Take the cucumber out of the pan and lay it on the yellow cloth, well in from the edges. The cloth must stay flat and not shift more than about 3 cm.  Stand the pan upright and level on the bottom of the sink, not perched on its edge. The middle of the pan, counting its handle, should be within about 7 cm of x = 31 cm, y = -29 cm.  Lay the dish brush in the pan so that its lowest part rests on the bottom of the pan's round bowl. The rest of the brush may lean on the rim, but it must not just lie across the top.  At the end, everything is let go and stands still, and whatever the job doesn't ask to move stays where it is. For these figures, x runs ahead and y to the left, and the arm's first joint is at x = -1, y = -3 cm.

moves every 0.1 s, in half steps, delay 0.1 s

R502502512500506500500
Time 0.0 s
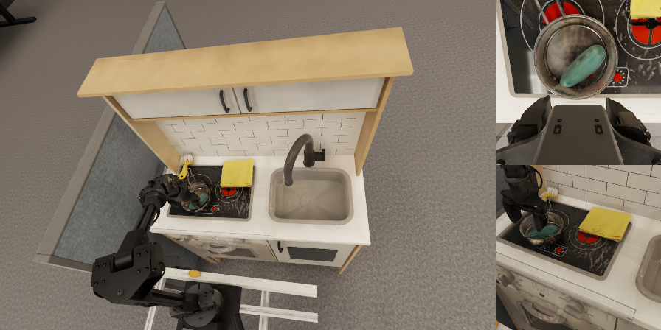C558 R422672323498600505401498510056

R505506519497514501500
R505506519497524501495
R506510511496534500495
R506508507494538500495
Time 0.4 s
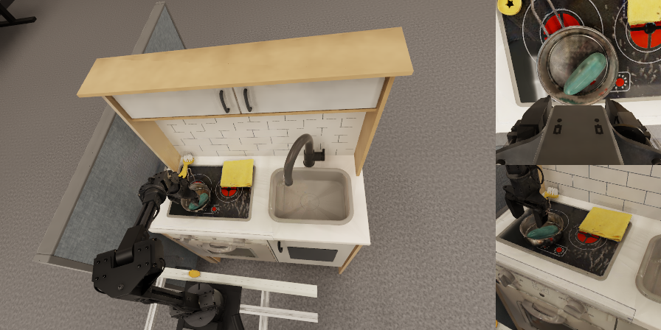C558 R421672326498600506402497520053

R506506507494538500500
R508506507496538500500
R509508506496538500500
R509508506494538500500
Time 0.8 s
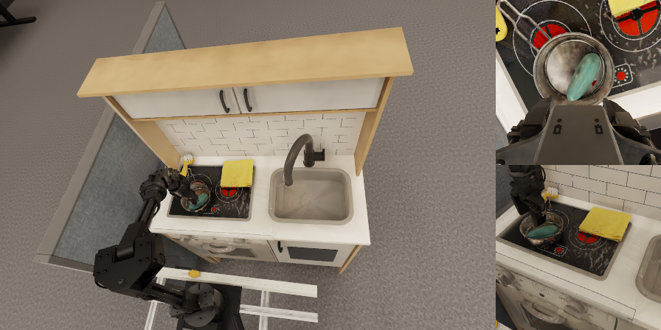C558 R422672328498600505412496547050

R507508505494538500500
R506508507494538500495
R507508505494538500495
R509512510494534500494
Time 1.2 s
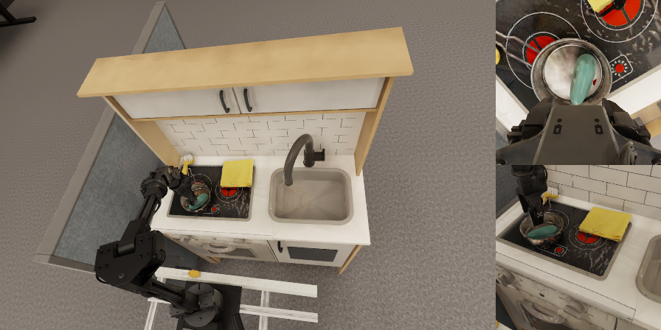C558 R421673329499600504427496568046

R508516514494528500500
R508520512496516499495
R509520506496506499500
R507520505
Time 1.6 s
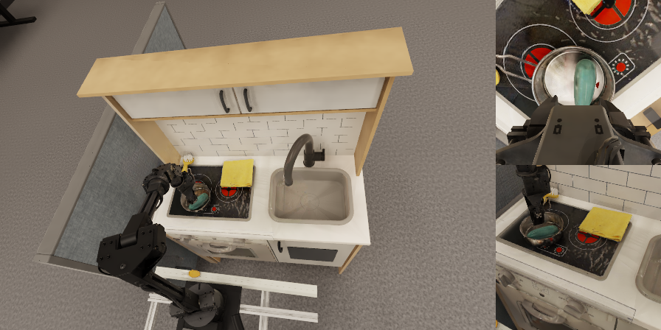C558 R422674331499600502434498576041

R509522506
R508522507
R508518507
R507512503
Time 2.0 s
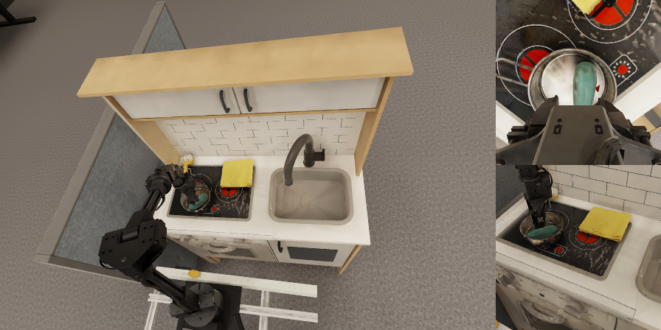C558 R422677331499600500435499576040

R507508503
R507506505
R507506503
R507506503
R506504502
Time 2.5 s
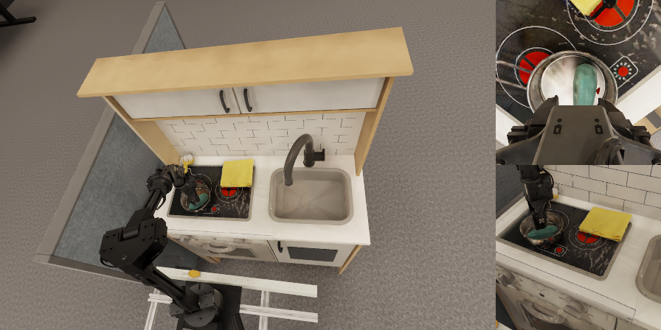C558 R422678331499600500435499576040

hold
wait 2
R498522499
R497542497
R498546493
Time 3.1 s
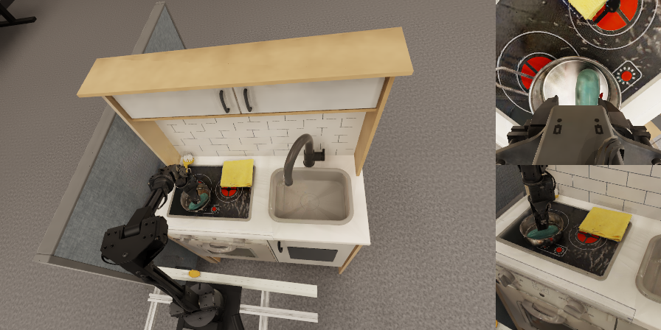C558 R423680333499600503436497577040

R498538488
R498534488
R500536489
R499534487496498500460
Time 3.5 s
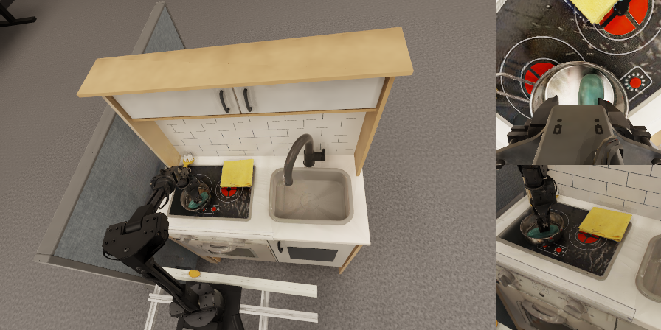C558 R422682335499600506437495577040

R500530485494498500460
R503546471486500497474
R501528477490500498494
R503532471486498499500
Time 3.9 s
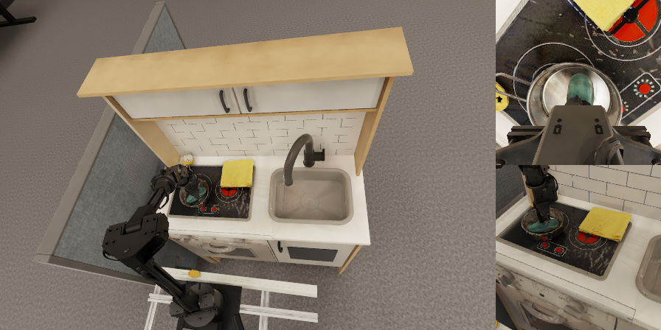C558 R422681337498599511437490577000

R505530472486500499500
R505532472486500497500
R501520475486500497500
R500508478486500499500
R502490479486498499500
R502470477486498499500
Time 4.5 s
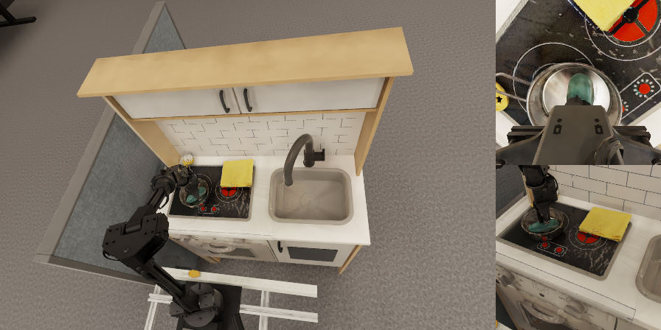C558 R422681337498600510437491577000

R500462483490500498500
R498456495
R497470497
R497486497
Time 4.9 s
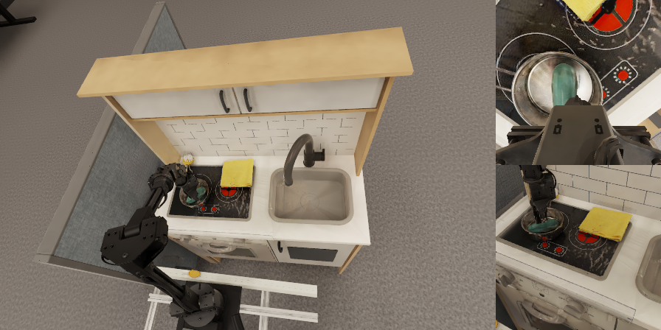C558 R423677333500600501437499577000

R498496495
R498496495
R498496495
R498496495
R499498497
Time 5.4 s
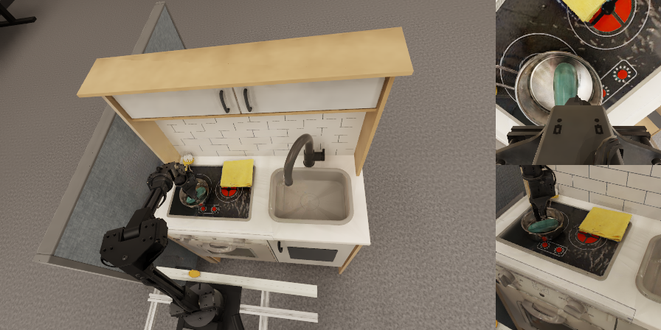C558 R423677333500600501437499577000

hold
hold
hold
R495504507500498500540
R491506512500496500540
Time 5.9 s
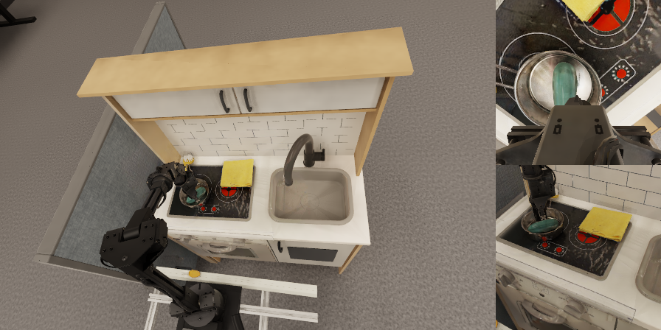C558 R423676333500600501437499577005

R491508512500496500535
R492512510498496499515
R492514510
R491512512498496499500
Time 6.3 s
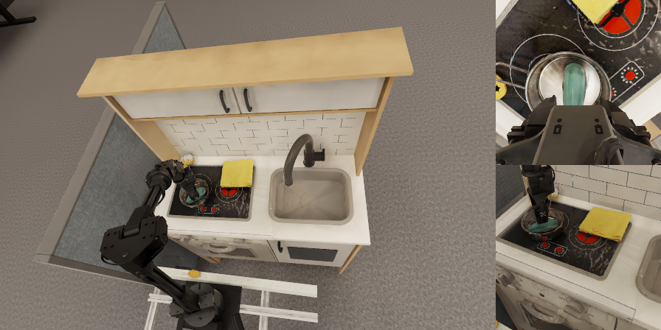C558 R422676335499600502436498577045

R492512510
R494510504
R498506499
R501506498
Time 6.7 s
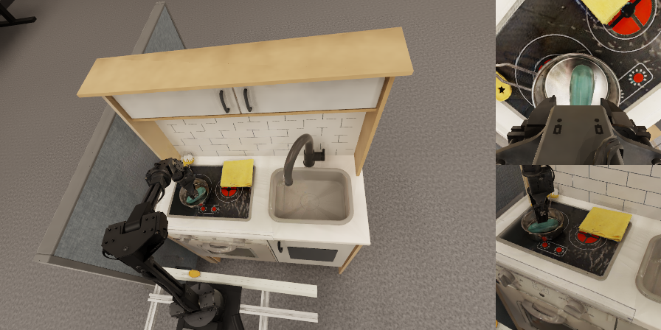C558 R421677337499600502435498576045

R498504499
R498504499
R500504500
R500504500
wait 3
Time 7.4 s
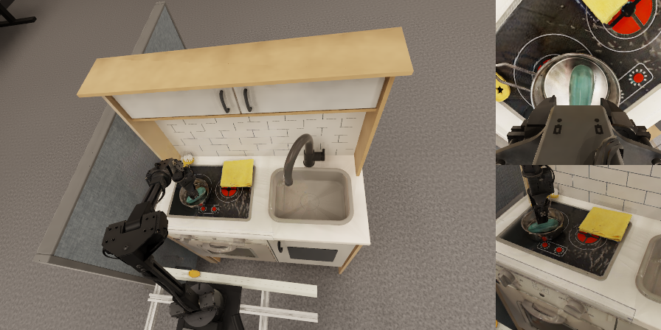C558 R420678336500600501435499576045

hold
R503522499500496500500
R505542498500494500500
R503544497
R504538495
R504528500
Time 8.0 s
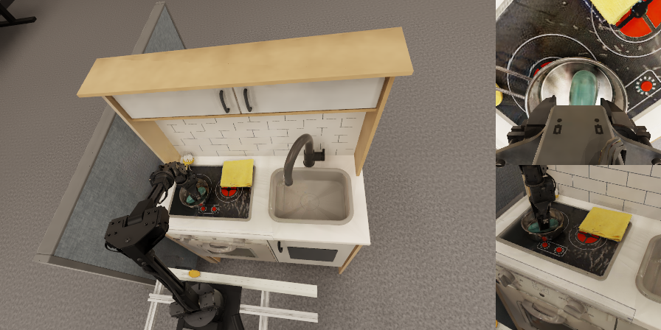C558 R420683337500600501432499574045

R503524499
R503516497500500500460
R503506497500500500460
R502502501502500501469
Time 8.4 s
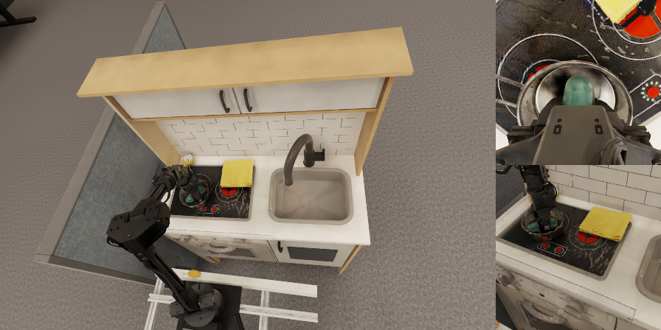C558 R421687337500600501432499573030

R502502501502500501472
R503502499502500501472
R502502501502502501472
R501490503
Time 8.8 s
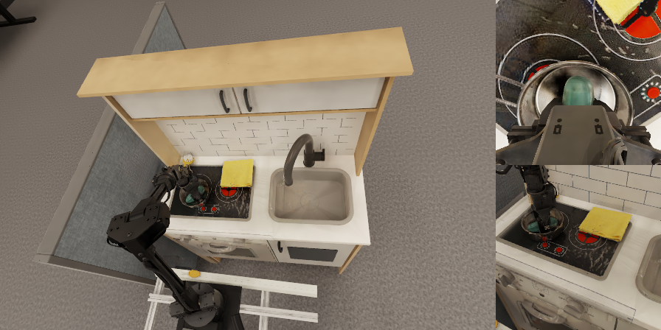C558 R421687337500600501432499573029

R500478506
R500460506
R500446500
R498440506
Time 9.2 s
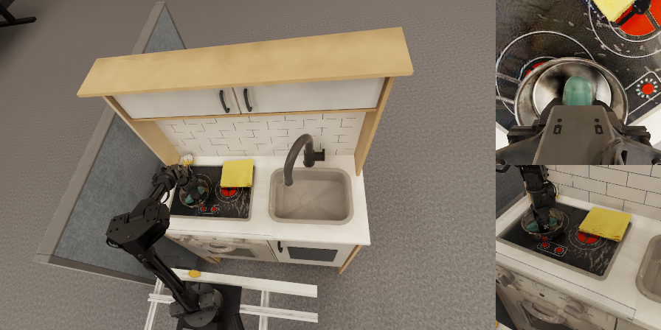C558 R421685336500600499432501573029

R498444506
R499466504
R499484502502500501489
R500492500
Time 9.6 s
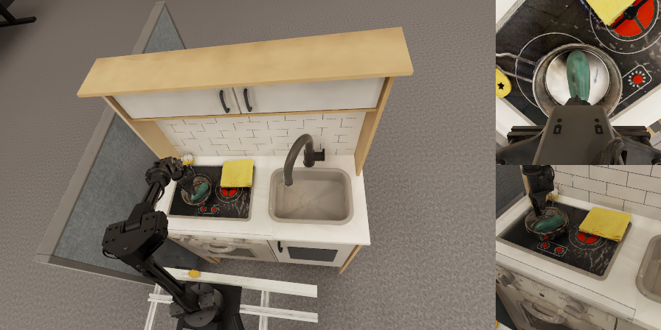C558 R420677337500600501432499573000

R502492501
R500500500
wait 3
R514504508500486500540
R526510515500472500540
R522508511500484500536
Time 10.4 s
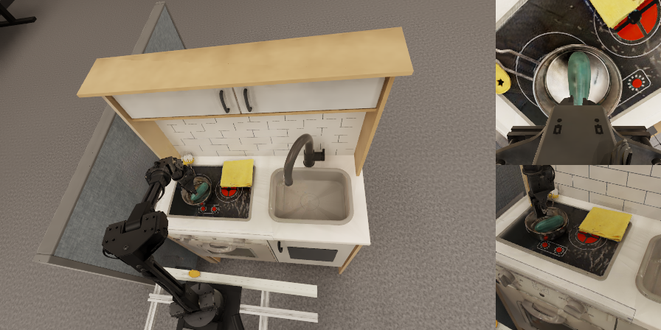C558 R422677337500600501423499564030

R510504506500498500516
R503518503500500500505
R502532501
R501534498
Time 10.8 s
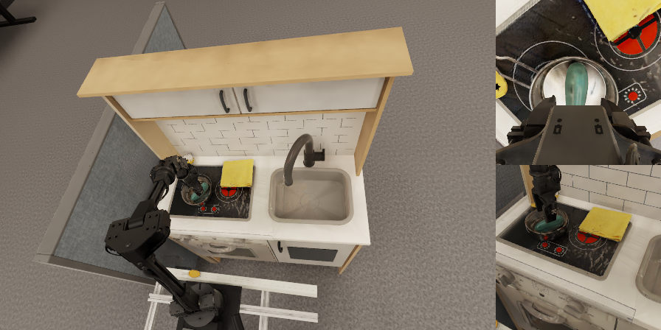C558 R423679339500600502423498564046

R503530499
R503526497
R501522496
R501520498
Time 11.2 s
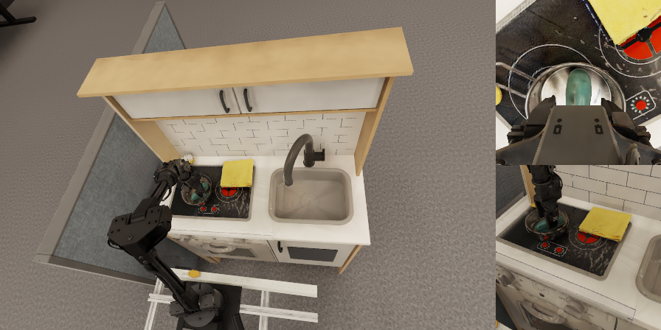C558 R423683339500600502423498564046

R501520498
R501514498
R501514496
R501518498
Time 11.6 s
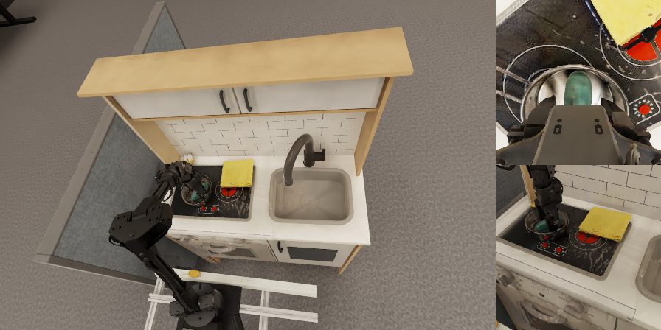C558 R423685339500600502423498564046

R501516498
R501508496500500500460
R501504498500500500460
R500504500500500500468
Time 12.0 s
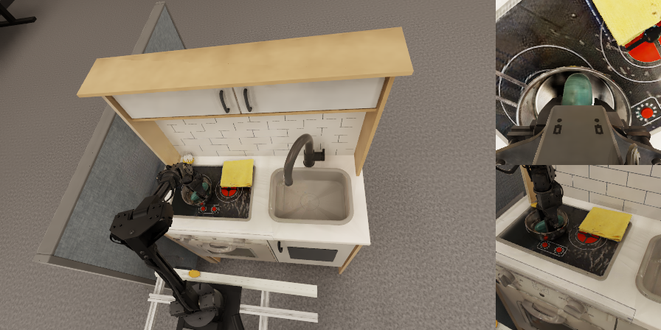C558 R423687339500600502423499564029

R500502500500500500474
R500502500500500500474
R500502500500500500474
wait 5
R501490503
R500480504
R500462504
R500448500
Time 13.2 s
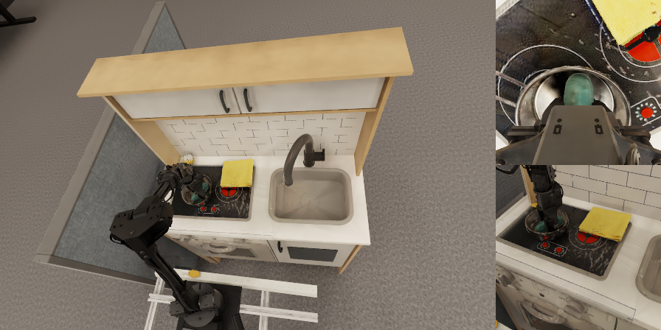C558 R424687338500600501423500564026

R500438504
R500438504
R501462503
R501480503
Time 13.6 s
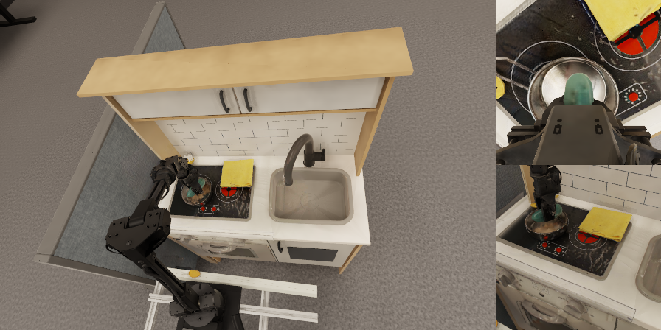C558 R423678338500600500423500564026

R502490501
R502492501
R500492500
R500492500
R502492501
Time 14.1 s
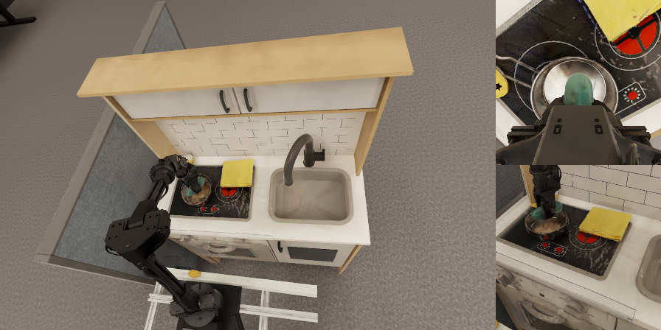C558 R423677338500600500423500564026

R502496501
hold
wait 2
R520496510
R539494522
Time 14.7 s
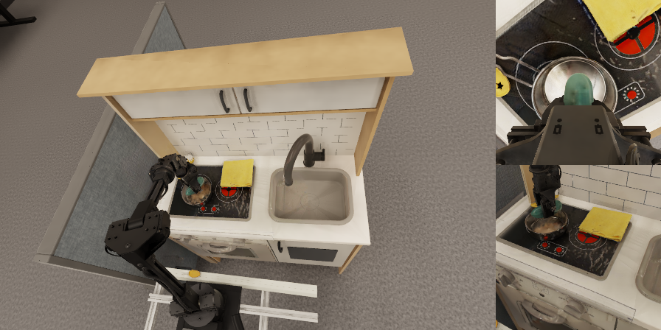C558 R424676339500600501422499563026

R557498531
R562502533
R560512532498504499490
R560516532
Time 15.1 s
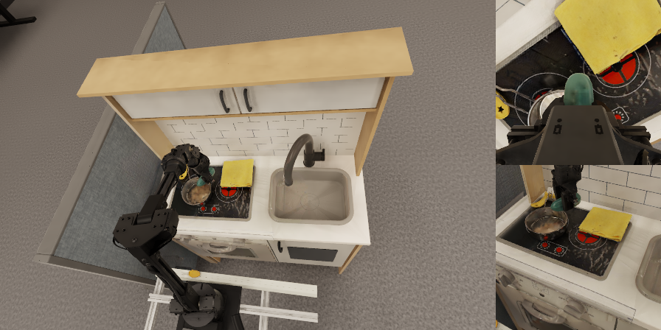C558 R434673345500600503422498563026

R561522530497504501490
R558526527
R537520516
R529522514
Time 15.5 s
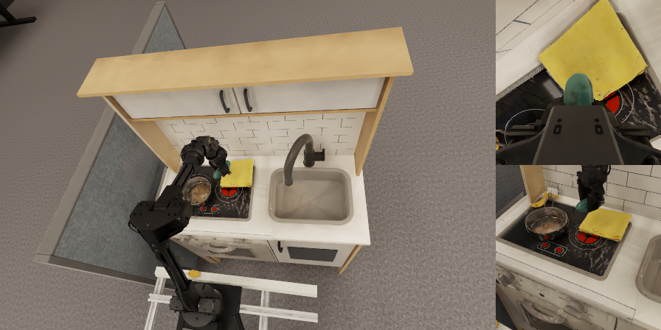C558 R446676351500600503423498564026

R528524515498502499490
R528528515
R522522509
R515522506
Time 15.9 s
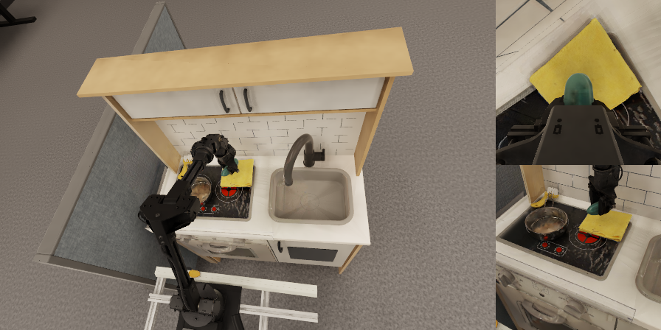C558 R451680355500600502424499565026

R509522506
R507524505
R506524502
R507522505
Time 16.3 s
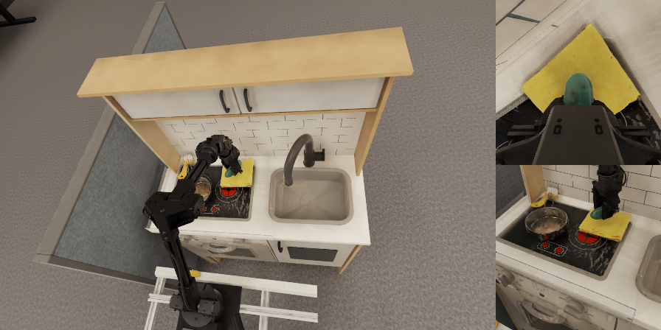C558 R452682355500600500424500565026

R506520507
R506522507
R505516504
R503510503
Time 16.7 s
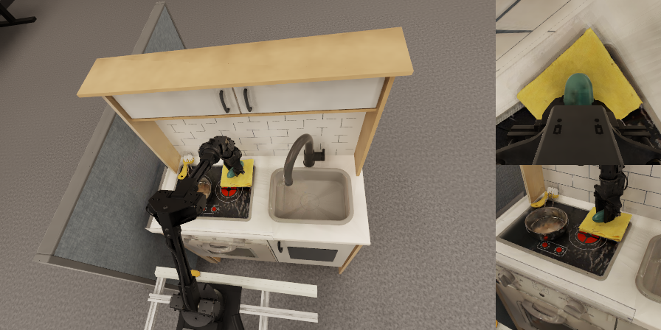C558 R453685355500600500424500565026

R501506503
R501506503
R501508503
R501506503
R499504502
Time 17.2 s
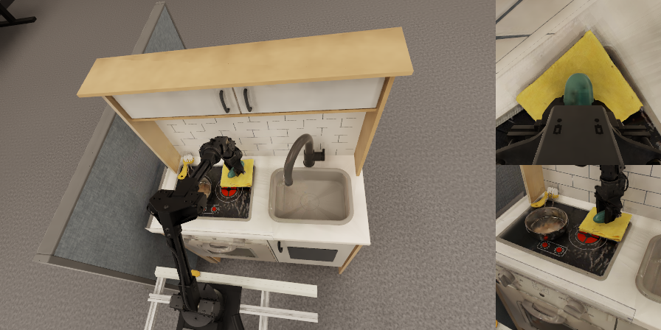C558 R454685356500600500424500565026

R500504500
hold
hold
hold
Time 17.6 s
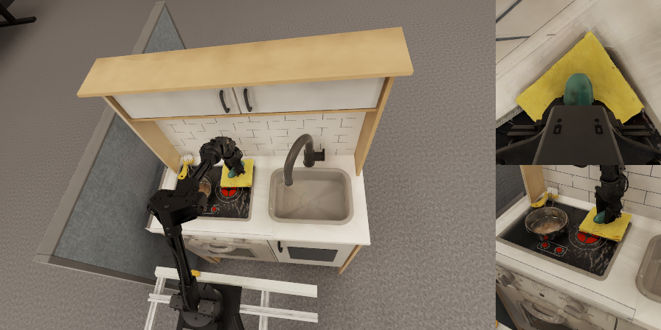C558 R454686356500600501424500565026

R500502500500500500518
R500502500500500500518
R500500500500500500514
hold
hold
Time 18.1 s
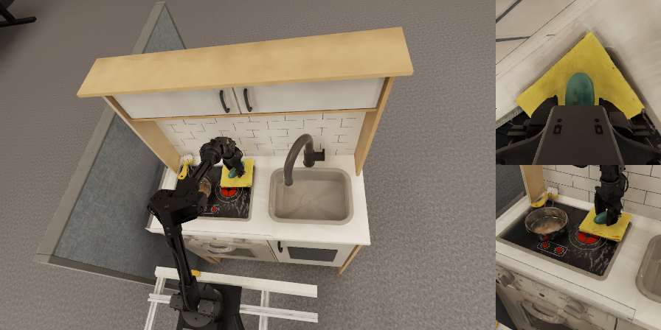C558 R454686356500600501424500565042

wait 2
R498476499
R498450499
R490440487503500503500
R478434479507500505500
R468448462506498507500
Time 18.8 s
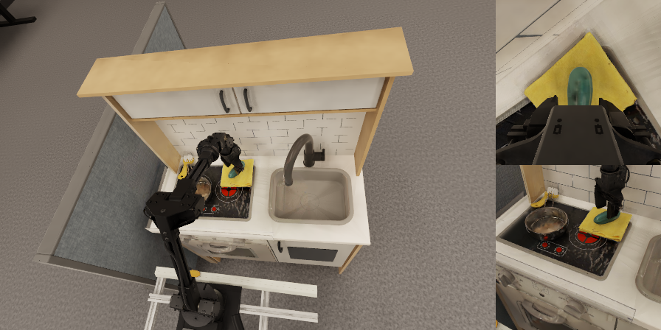C558 R453679355500600503424498565042

R458468449505498509500
R453480445507498509493
R448486447509496510493
R448492447507496509491
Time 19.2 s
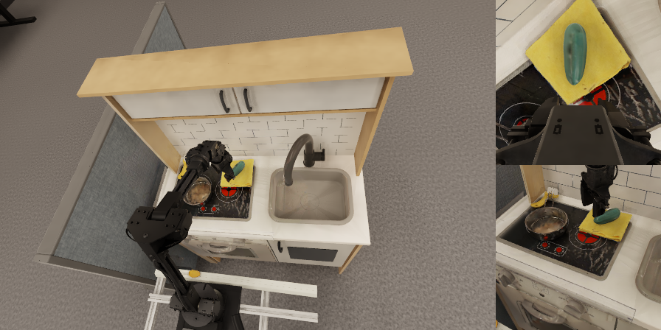C558 R447674345494600506424492565038

R453496449507496509495
R467496468506498507500
R472500474
R472504474505498504500
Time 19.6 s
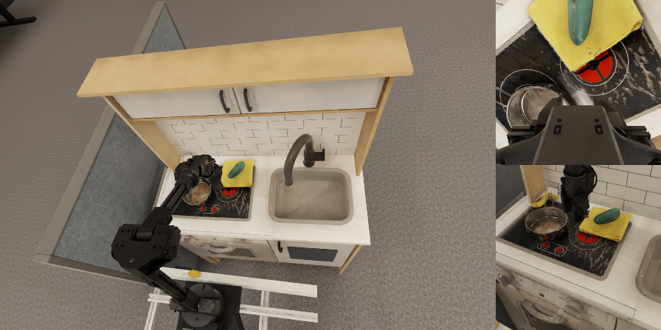C558 R440674337490599510424486563032

R470502473504498506500
R476500478
R484500485
R487502490
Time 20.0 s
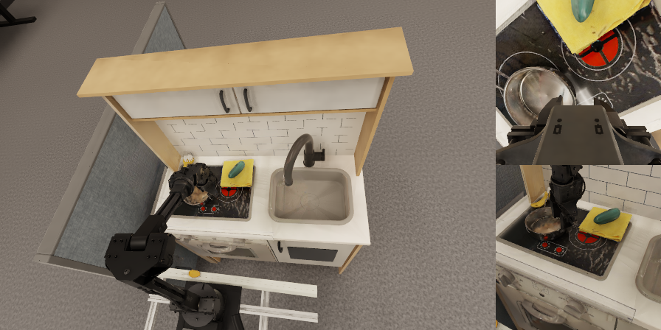C558 R435675333487599511423483561032

R488506493
R486510492
R488508493
R487508490
